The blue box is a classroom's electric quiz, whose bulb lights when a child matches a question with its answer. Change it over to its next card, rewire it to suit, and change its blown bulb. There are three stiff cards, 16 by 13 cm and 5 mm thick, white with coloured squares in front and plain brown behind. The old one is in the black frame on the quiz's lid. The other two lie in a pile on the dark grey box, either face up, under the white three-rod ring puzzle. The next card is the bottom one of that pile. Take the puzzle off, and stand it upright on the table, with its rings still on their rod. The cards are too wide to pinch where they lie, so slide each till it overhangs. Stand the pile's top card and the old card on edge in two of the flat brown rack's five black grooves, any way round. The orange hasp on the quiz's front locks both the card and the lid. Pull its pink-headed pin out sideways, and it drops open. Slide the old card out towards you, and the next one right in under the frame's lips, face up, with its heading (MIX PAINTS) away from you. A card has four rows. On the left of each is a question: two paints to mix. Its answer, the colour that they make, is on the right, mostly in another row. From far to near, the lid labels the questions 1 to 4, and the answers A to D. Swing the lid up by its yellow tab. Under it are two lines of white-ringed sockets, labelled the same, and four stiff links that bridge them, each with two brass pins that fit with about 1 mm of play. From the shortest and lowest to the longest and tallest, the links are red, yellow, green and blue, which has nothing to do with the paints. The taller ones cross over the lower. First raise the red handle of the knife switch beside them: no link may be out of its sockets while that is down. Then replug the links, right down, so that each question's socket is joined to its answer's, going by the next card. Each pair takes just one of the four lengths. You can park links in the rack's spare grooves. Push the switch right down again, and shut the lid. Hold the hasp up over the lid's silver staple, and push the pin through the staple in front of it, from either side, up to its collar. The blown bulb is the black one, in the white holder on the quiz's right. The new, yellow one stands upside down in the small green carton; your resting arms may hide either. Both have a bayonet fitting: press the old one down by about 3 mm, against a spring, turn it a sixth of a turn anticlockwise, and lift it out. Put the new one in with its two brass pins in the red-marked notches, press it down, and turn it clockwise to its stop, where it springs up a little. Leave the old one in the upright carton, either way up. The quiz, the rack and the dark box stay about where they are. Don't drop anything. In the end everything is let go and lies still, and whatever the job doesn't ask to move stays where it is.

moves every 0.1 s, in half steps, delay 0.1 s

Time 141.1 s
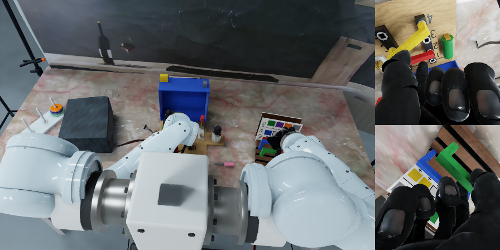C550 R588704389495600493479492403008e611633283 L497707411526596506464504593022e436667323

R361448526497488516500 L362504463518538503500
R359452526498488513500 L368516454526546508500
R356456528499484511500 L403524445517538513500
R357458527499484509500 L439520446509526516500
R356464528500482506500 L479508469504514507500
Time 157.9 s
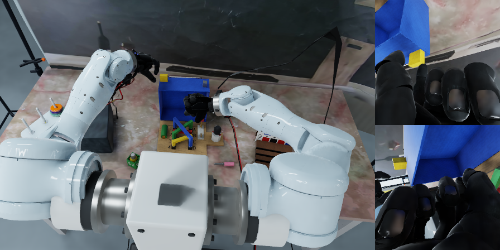C550 R510694430491583555599513496000e591634343 L472669451554584501503497600033e414650346

R552524519500554521500 L513512527494498496500
R535526505499534515500 L507504508
R518512505501516508500
R507504502499506503500
R501498502
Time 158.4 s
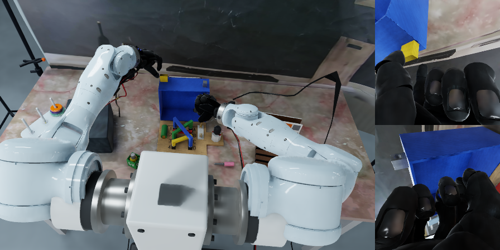C550 R521698435501582557586529457000e595641332 L474670459557582499502500600033e419647352

hold
hold
hold
hold
hold
hold
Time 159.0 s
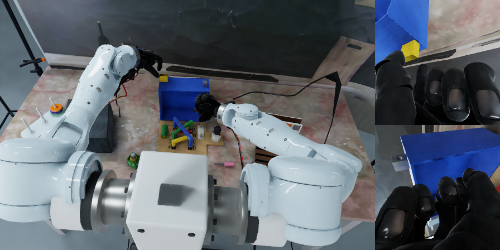C550 R522698435502582557585529457000e595641332 L474670459557582499502500600033e419647352

hold
R499516496
R499534492
R501534470489500499500
R501526451477500499500
R499514444473498500500
R498514442471498501500
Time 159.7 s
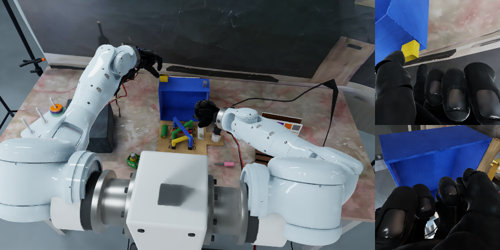C550 R521703430502586550585525454000e595642331 L474670459558582499502500600033e419647352

R499522444468500500500
R500528448468500500500
R499536452466498500500
R501542458466500500500
R501546470471500501500
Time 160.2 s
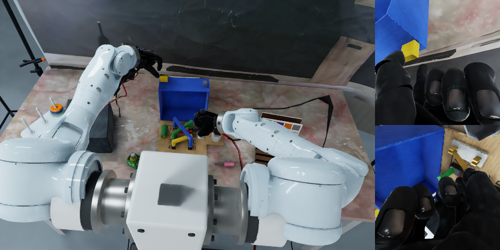C550 R521711415500598520585510449000e597641329 L474670459558582499502500600034e419647352

R501546479473500500500
R504540486477500499500
R504530494483500499500
R504516499492500501500
R503506501
